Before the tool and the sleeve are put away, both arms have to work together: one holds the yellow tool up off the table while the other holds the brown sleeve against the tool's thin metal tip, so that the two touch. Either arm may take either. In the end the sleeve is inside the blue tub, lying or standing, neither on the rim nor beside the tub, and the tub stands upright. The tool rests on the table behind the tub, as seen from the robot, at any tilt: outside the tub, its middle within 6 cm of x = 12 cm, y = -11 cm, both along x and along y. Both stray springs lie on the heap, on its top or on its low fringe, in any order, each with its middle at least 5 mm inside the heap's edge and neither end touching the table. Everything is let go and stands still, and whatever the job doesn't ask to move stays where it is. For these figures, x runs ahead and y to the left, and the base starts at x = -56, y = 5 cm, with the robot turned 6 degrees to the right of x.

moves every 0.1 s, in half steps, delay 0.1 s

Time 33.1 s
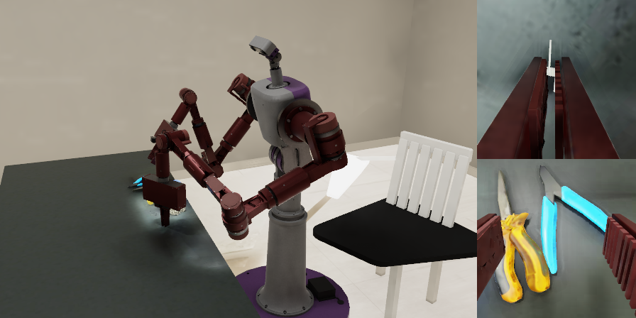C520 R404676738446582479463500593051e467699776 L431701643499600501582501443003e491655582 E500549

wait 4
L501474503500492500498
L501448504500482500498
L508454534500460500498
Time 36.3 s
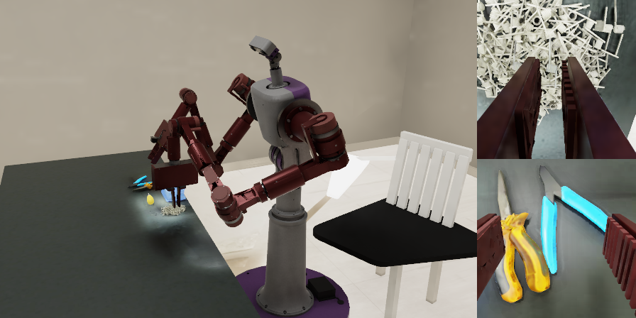C520 R404676738446582479463500593051e467699776 L437696672500600500591500541009e484660606 E500549

hold
L501488498
L501478498
L505440485517500506536
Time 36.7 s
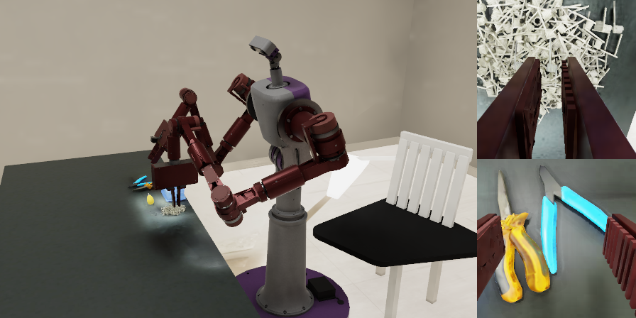C520 R404676738446582479463500593051e467699776 L437695672500600500591500541009e484659605 E500549

L509404471532500512536
L507422473525500512531e515498442
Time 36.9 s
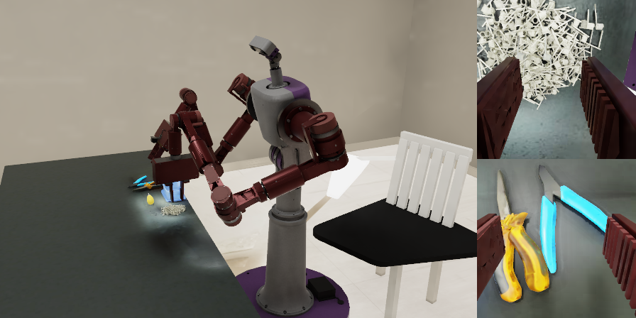C520 R404676738446582479463500593051e467699776 L438687671497600509591499540037e484659602 E500549

L505450478518500508515
L504478489510500503500
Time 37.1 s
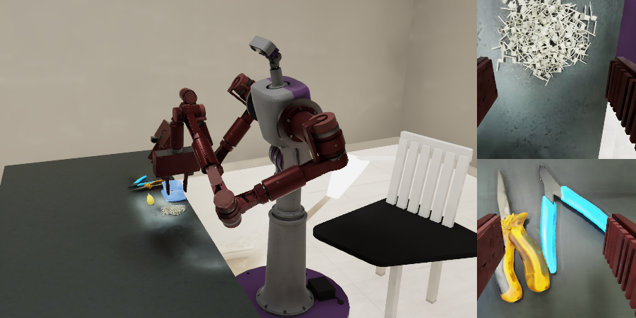C520 R404676738446582479463500593051e467699776 L438679668493598517591500541058e486659596 E500549

L501496496
hold
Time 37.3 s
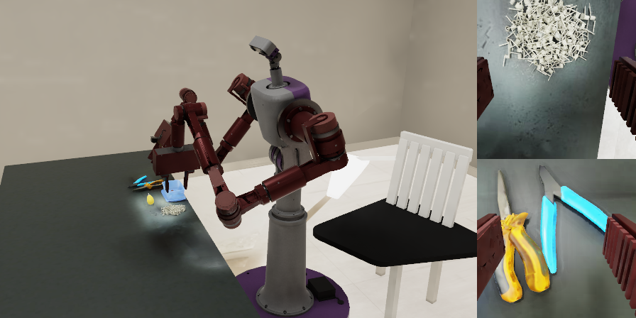C520 R404676738446582479463500593051e467699776 L438677667491598520591500541060e486659594 E500549

hold
hold
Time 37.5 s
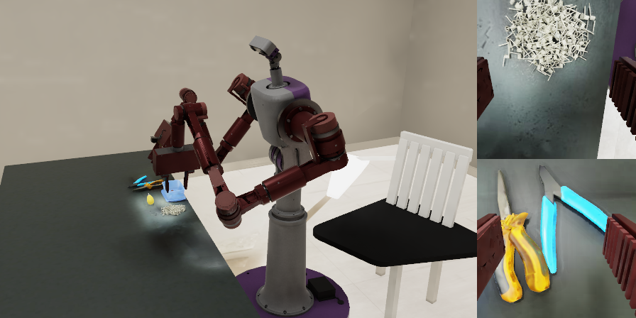C520 R404676738446582479463500593051e467699776 L439677667491598520591500541060e486659594 E500549

hold
hold
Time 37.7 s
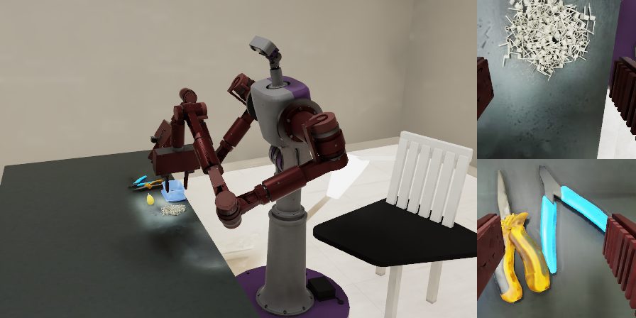C520 R404676738446582479463500593051e467699776 L439677667491598520591500541060e486659594 E500549

hold
hold
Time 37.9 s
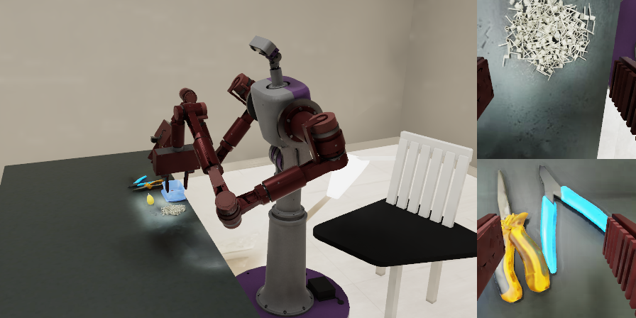C520 R404676738446582479463500593051e467699776 L439677667491598520591500541060e486659594 E500549

hold
hold
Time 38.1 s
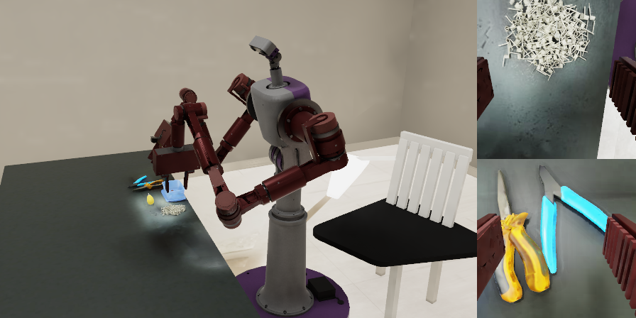C520 R404676738446582479463500593051e467699776 L439677667491598520591500541060e486659594 E500549

hold
hold
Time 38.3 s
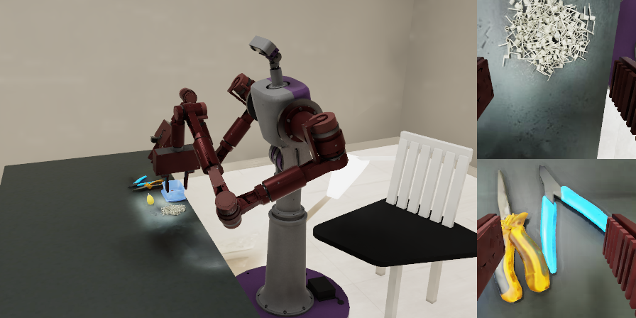C520 R404676738446582479463500593051e467699776 L439677667491598520591500541060e486659594 E500549

hold
hold
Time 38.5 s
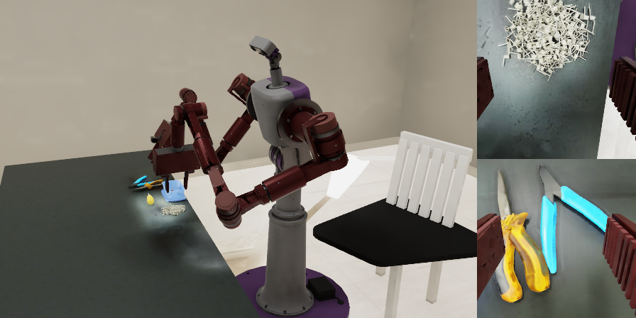C520 R404676738446582479463500593051e467699776 L439677667491598520591500541060e486659594 E500549

done
